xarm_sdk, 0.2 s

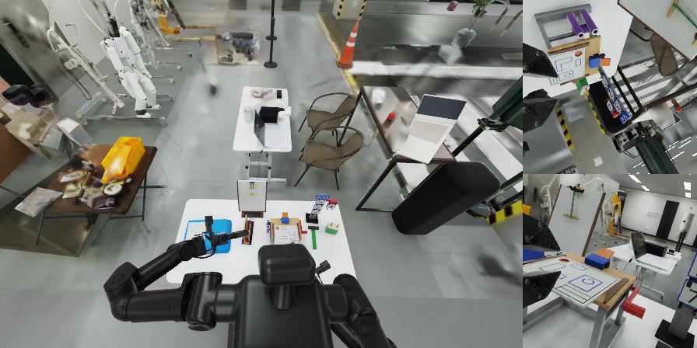R 342 -136 207, 91 29 -29, -19 -33 -92, 23. L 361 140 348, 40 -85 -34, -34 -48 81, 25. Camera -81 67 1420, 62 -1 -79, 1 -100 2
right.set_servo_cartesian([342.4, -136.5, 207.0, -107.3, -14.5, -67.8])
right.set_gripper_position(193)
left.set_servo_cartesian([361.1, 139.9, 347.6, 112.9, -28.6, 13.8])
left.set_gripper_position(208)

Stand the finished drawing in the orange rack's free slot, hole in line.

right.set_servo_cartesian([342.9, -135.0, 201.4, -103.2, 0.8, -73.0])
right.set_gripper_position(198)
left.set_servo_cartesian([360.1, 139.3, 346.9, 112.8, -28.0, 14.0])
left.set_gripper_position(215)
